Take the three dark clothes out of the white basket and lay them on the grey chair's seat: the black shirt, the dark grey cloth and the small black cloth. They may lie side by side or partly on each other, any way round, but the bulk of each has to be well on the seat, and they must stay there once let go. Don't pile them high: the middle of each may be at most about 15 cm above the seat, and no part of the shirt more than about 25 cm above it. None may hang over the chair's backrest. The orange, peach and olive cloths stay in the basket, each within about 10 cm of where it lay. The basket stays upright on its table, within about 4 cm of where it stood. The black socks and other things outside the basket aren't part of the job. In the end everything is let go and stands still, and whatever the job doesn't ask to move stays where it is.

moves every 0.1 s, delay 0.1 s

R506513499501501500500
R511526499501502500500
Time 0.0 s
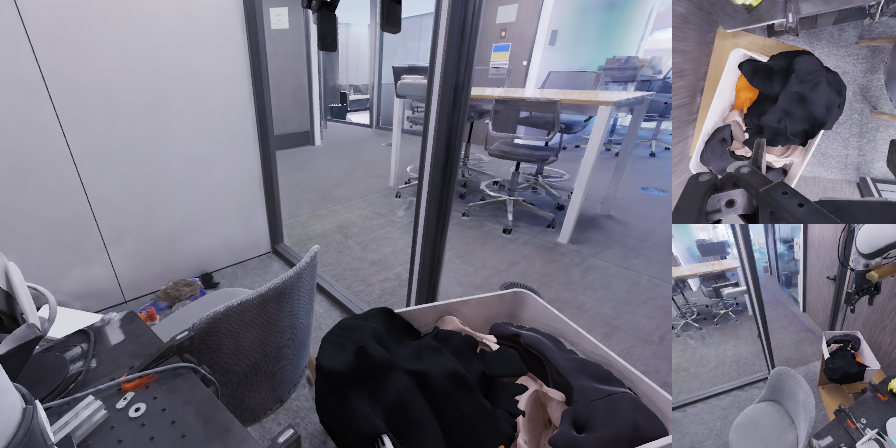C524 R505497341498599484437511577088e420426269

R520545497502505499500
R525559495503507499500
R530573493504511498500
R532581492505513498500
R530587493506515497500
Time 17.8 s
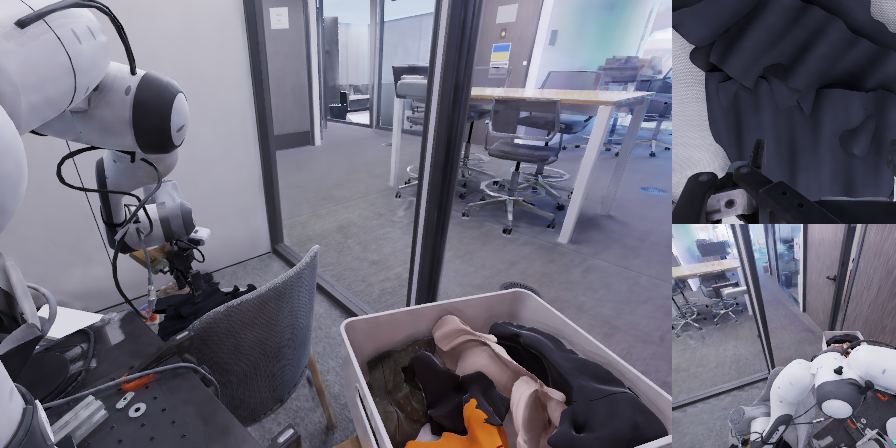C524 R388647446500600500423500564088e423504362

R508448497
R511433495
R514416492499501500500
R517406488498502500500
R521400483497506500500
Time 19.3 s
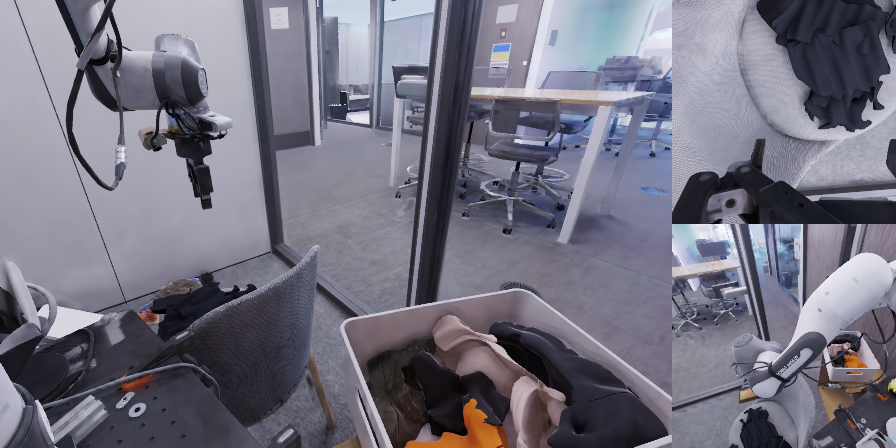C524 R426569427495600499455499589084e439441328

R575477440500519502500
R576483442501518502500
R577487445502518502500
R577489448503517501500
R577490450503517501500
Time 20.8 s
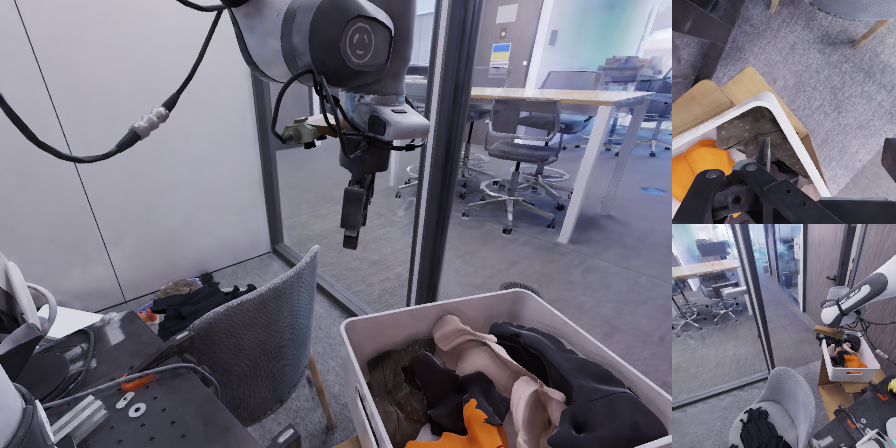C524 R510564365488599503527500596082e450429297

R580511461500507502500
R580521464500505502500
R571534471
R564543477
R550549488500497500500
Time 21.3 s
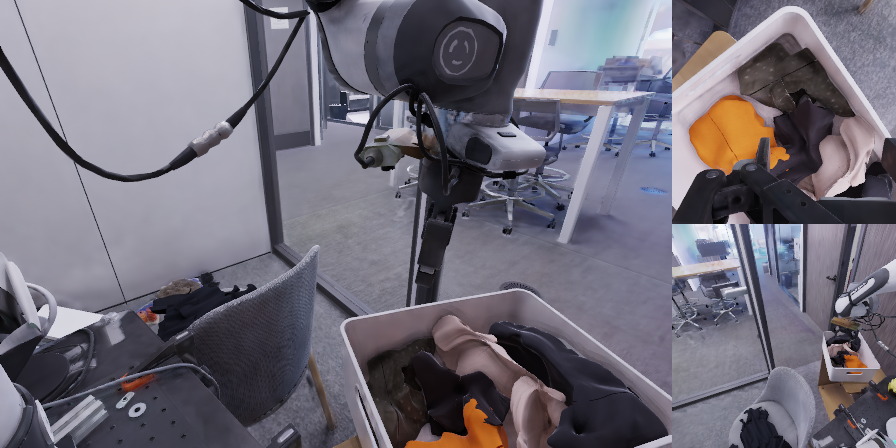C524 R533571347486599505537501593082e460432298

R542551497500496499500
R532546504500496498500
R526540508501496498500
R522525510501496498500
R520513510502496498500
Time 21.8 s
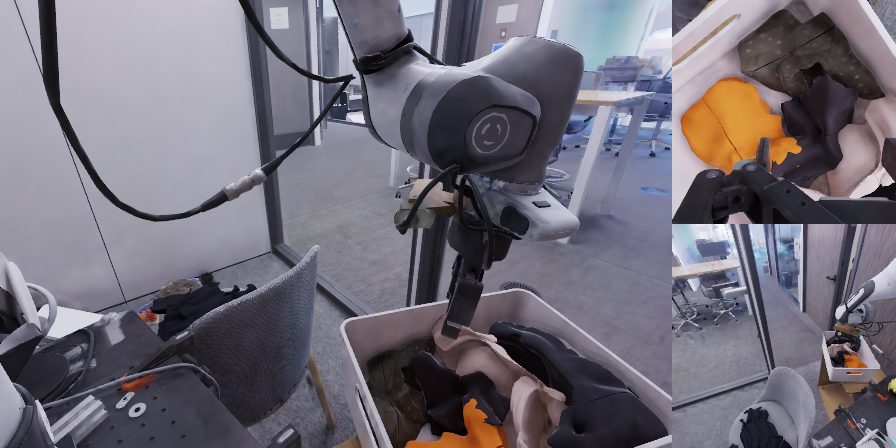C524 R539587344485599503537503593082e471439304

R520504510502496498500
R519500510502496497500
R518500510502496497500
R517501509502496498500
R515502508501497498500
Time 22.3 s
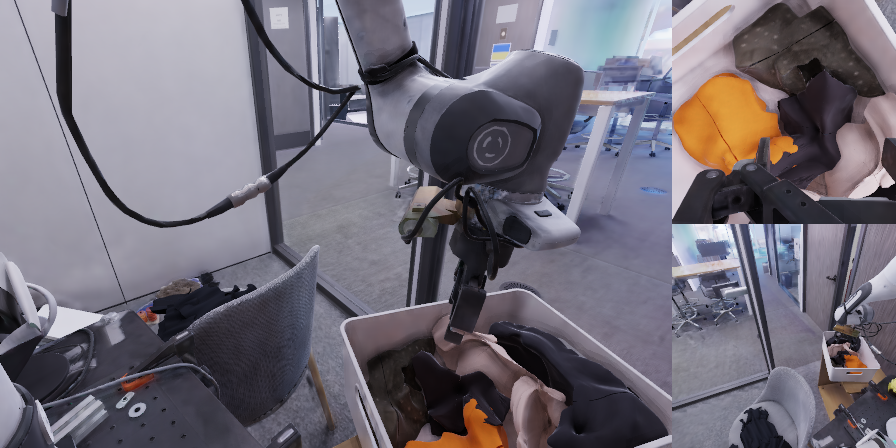C524 R542587345486599504535501594082e473441306

R510503505
R505503503
R502502501
hold
hold
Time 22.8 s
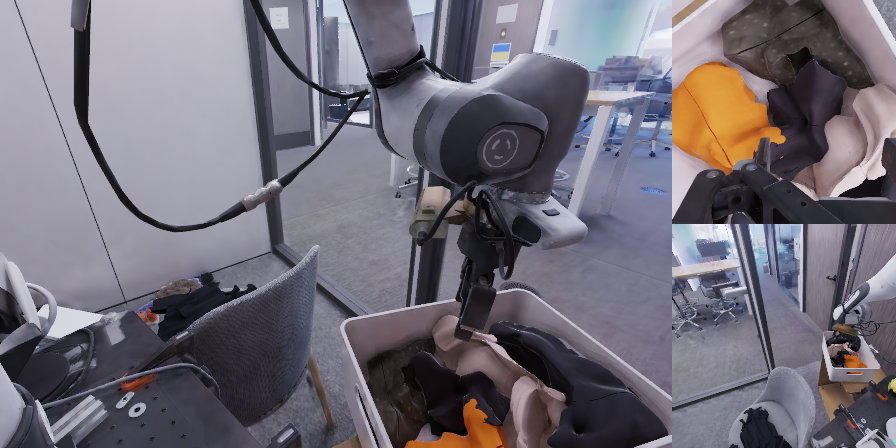C524 R544588347487599504534501594082e475443307

R499498499
R499498499
R498498499
R498498499
R498498499
R498498499
R498498499
R499509501
R499519502
R500535505500501500500
R500550506
R500561507
